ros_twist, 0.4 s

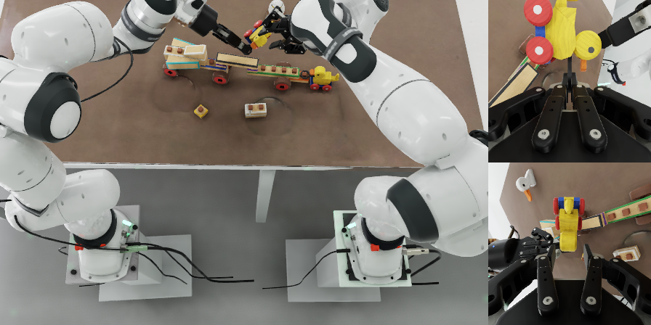R 438 -77 233, 27 62 -73, -39 -63 -68, 44. L 440 -16 188, -23 -79 -57, -67 -30 68, 6. Camera -275 -21 1153, 36 0 -93, 1 -100 0

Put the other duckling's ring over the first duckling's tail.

right_twist: {linear: {x: 0.006, y: 0.014, z: -0.016}, angular: {x: 0.00, y: 0.00, z: 0.00}}
right_gripper: {position: 0.045}
left_twist: {linear: {x: 0.000, y: 0.002, z: -0.002}, angular: {x: 0.02, y: -0.01, z: 0.00}}
left_gripper: {position: 0.000}
